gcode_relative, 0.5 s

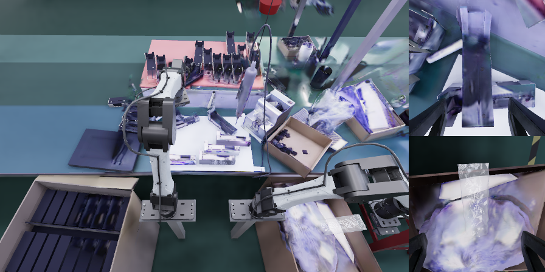R -24 -604 9, 1 -12 -99, -100 -8 0, 98. L 435 163 118, 28 14 -95, 38 -92 -3, 63. Camera -197 44 843, 54 -2 -84, -1 -100 1

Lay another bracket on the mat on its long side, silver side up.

T1 G91 G1 X0.0 Y0.0 Z0.0 A0.0 B0.0 C0.0 S97.9
T2 G91 G1 X12.9 Y4.3 Z-30.5 A0.5 B-2.0 C0.6 S64.4
